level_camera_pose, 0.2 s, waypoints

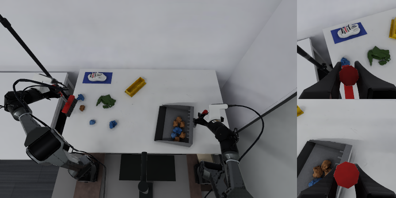R 276 780 355, -12 69 71, 99 8 9, 20. L -461 702 466, 24 66 72, 95 2 -33, 19. Camera 957, 0 87 50, 100 0 0
R569695339488569571599508509020 L385675366524566572595502467019

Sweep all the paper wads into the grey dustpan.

R562687343489560579599510507000 L384679367524566571595501468000
